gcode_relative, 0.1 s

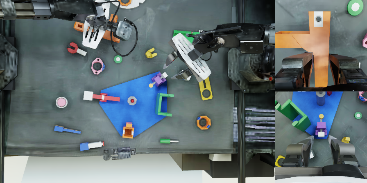R -35 -146 104, -31 40 -87, 79 61 0, 36. L 107 92 44, -1 -2 -100, -96 28 0, 24. Camera -122 0 852, 3 -6 -100, 0 -100 6

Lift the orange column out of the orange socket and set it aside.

T1 G91 G1 X0.0 Y0.0 Z0.0 A0.0 B0.0 C0.0 S36.6
T2 G91 G1 X0.7 Y0.4 Z-2.3 A0.0 B0.0 C0.0 S0.0
